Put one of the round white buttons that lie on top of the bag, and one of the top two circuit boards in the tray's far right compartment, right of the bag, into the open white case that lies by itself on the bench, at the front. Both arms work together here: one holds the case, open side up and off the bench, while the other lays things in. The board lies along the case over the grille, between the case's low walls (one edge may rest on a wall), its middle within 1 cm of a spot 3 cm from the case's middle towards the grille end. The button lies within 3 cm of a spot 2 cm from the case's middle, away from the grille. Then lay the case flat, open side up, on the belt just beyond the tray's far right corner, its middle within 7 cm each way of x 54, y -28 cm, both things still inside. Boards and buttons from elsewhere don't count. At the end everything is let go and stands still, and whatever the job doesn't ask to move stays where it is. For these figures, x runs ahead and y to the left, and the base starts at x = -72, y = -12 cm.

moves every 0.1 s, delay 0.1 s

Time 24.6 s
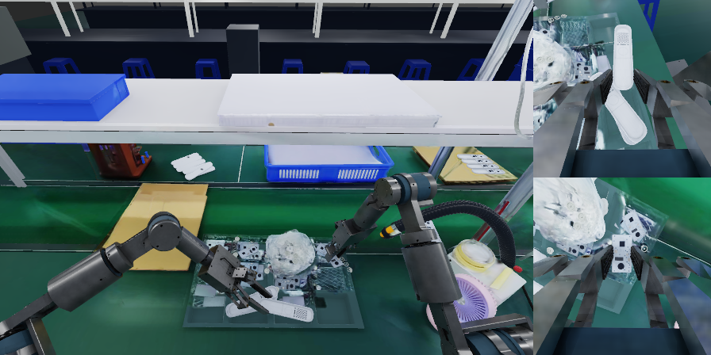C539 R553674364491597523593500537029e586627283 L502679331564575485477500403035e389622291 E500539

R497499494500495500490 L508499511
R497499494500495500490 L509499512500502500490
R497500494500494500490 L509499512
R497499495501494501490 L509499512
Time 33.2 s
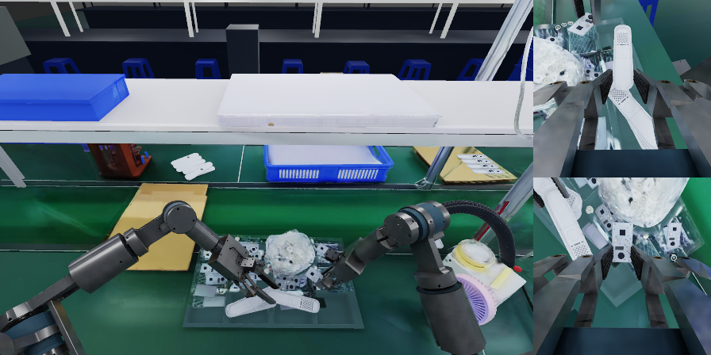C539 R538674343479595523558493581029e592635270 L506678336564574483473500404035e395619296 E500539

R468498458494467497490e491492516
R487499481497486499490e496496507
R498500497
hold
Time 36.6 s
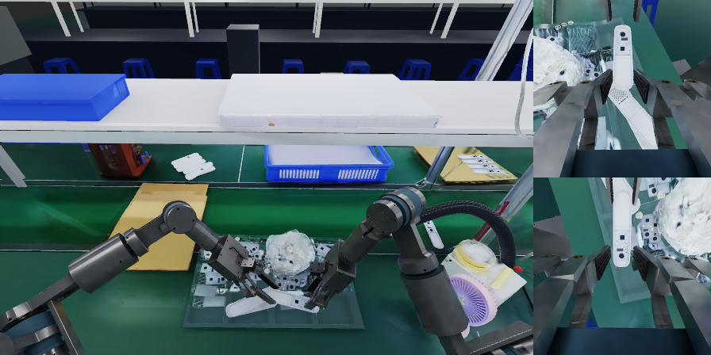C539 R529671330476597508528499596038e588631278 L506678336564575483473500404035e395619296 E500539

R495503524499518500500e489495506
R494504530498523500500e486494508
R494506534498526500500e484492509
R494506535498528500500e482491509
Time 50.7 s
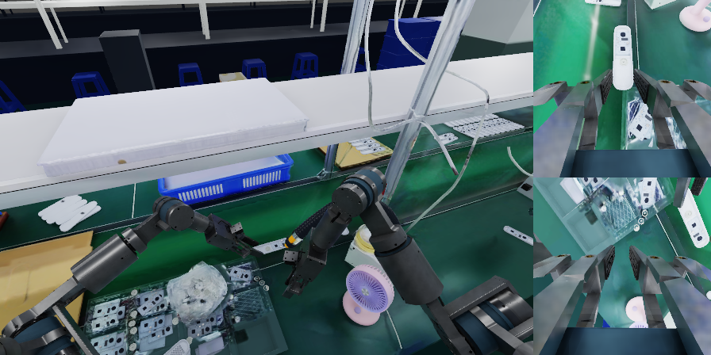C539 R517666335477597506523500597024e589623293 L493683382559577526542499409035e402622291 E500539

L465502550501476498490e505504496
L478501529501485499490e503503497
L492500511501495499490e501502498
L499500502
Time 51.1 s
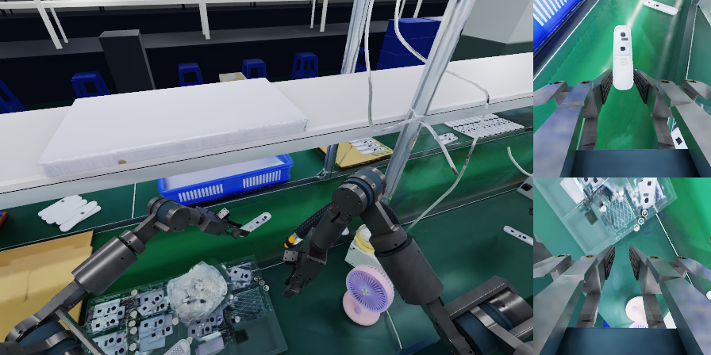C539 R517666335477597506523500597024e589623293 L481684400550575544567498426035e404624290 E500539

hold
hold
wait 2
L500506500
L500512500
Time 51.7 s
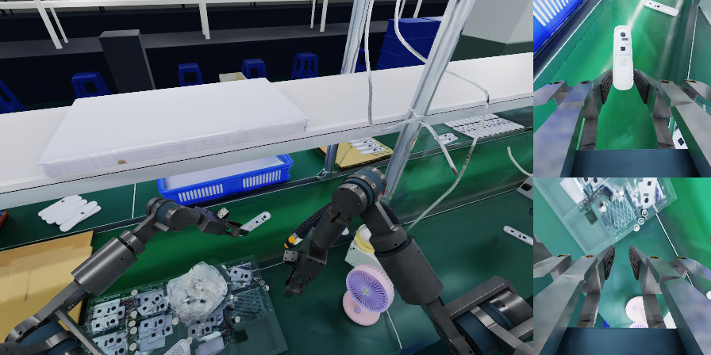C539 R517666335477597506523500597024e589623293 L481684400550574544567498426035e404624289 E500539

L499514499
L499514499
L500515500
L500515500
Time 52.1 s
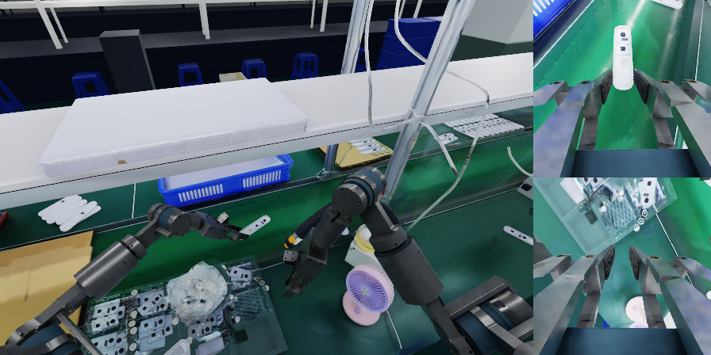C539 R517666335477597506523500597024e589623293 L480690400550575544567498426035e404625288 E500539

L500514499
L500514499
L500512500
L500512500
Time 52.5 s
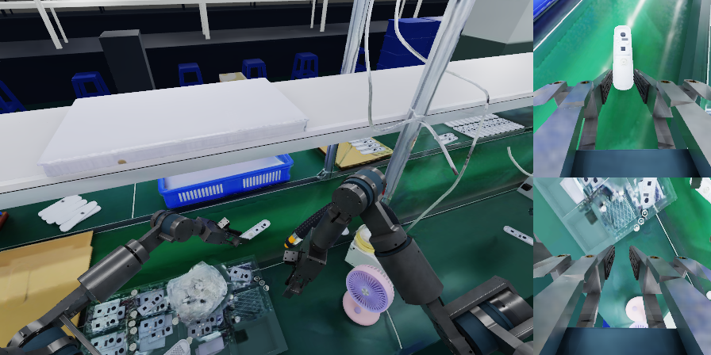C539 R517666335477597506523500597024e589623293 L480696400550575544567498426035e405625288 E500539

L500514499
L500510500
L500507500
L500506500
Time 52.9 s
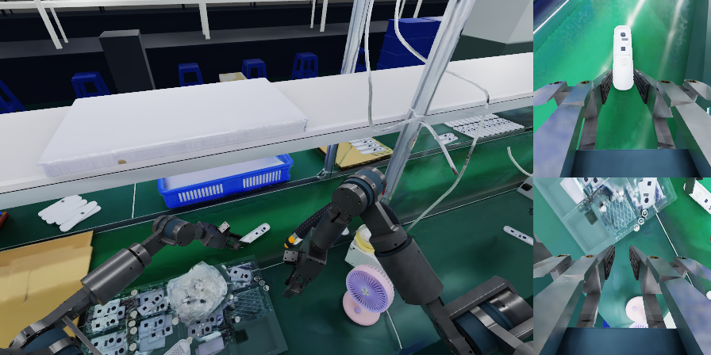C539 R517666335477597506523500597024e589623293 L480700399550575544567498426035e406626288 E500539

L500507500
L500507500
L500504500500500500514
L500501500500500501510
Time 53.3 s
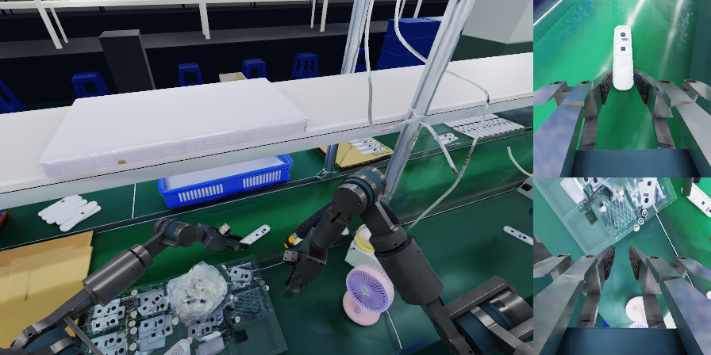C539 R517666335477597506523500597024e589623293 L480703400550574544567498426036e406626288 E500539

L500501500500500501508
hold
hold
hold
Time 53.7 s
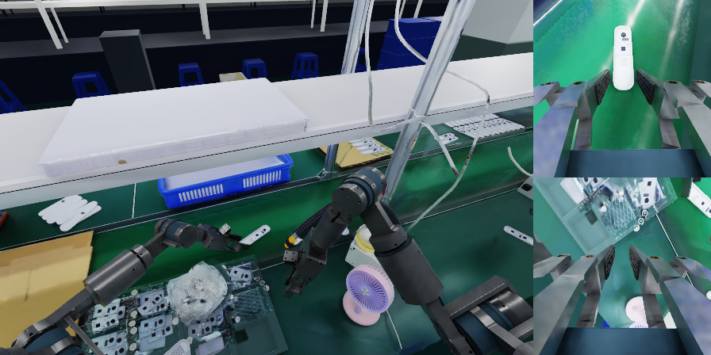C539 R517666335477597506523500597024e589623293 L480703400550575544568499426044e406626288 E500539

L500494500
L500488499
L500489500
L499489500
L498487500
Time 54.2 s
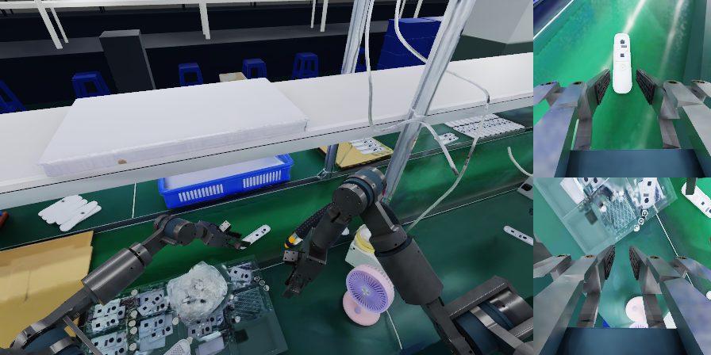C539 R517666335477597506523500597024e589623293 L481699400550574544567498426044e406626288 E500539

L498486500
L498487499
L499486499
L499492500
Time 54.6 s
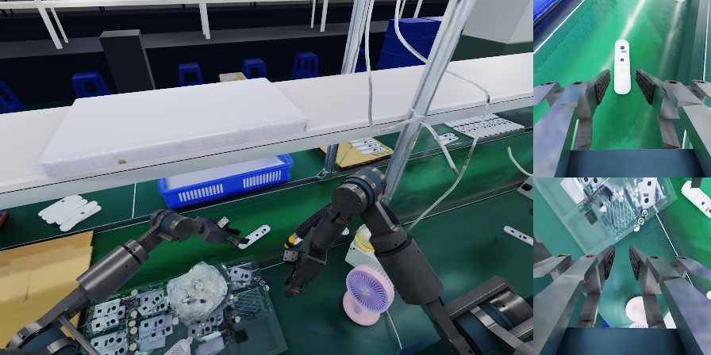C539 R517666335477597506523500597024e589623293 L480693399550575544567498426044e404625287 E500539

L498493500
L498489500
L499489500
L500495500
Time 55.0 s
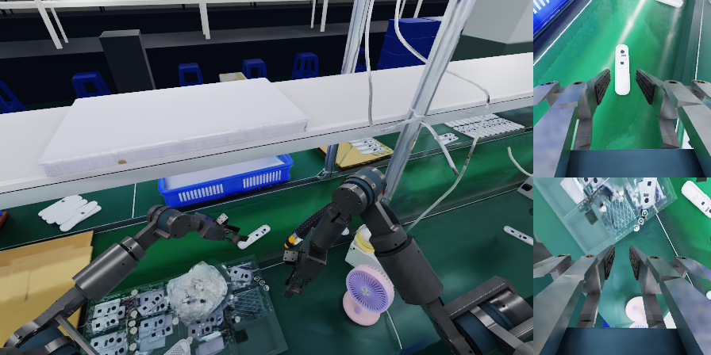C539 R517666335477597506523500597024e589623293 L480689399550575544567498426044e404625288 E500539

hold
hold
hold
hold
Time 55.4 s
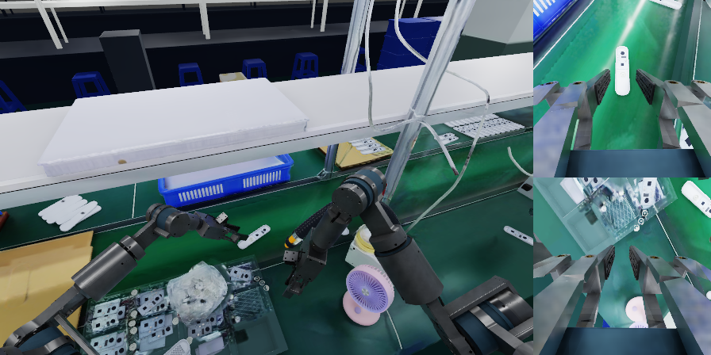C539 R517666335477597506523500597024e589623293 L480688399550575544567498426044e403625288 E500539

hold
hold
hold
hold
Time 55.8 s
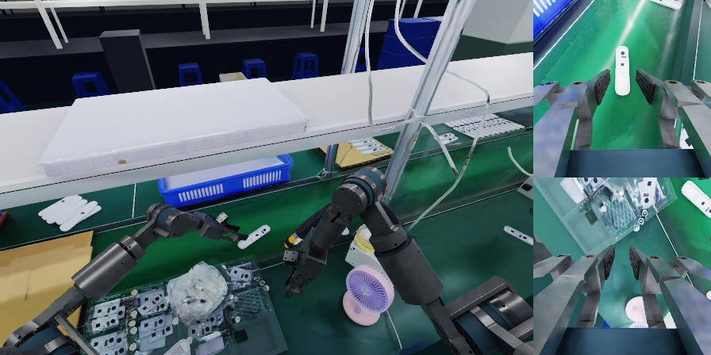C539 R517666335477597506523500597024e589623293 L480688399550575544567498426044e403625288 E500539

hold
hold
hold
hold
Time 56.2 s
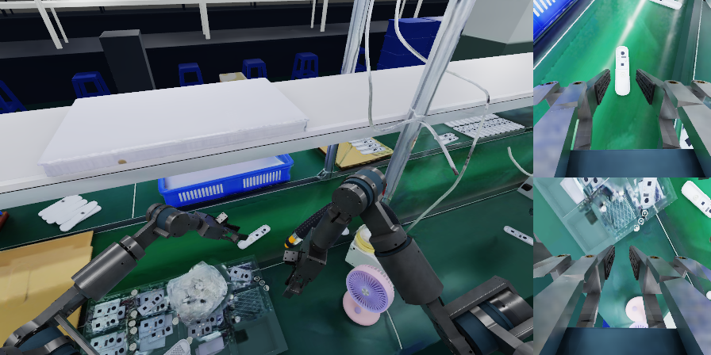C539 R517666335477597506523500597024e589623293 L480688399550575544567498426044e403625288 E500539

hold
hold
hold
hold
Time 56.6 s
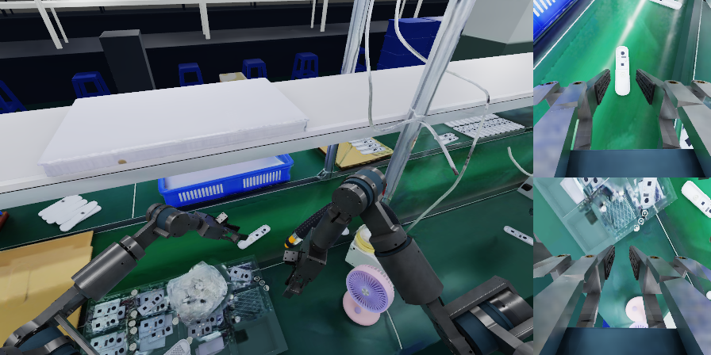C539 R517666335477597506523500597024e589623293 L480688399550575544567498426044e403625288 E500539

done
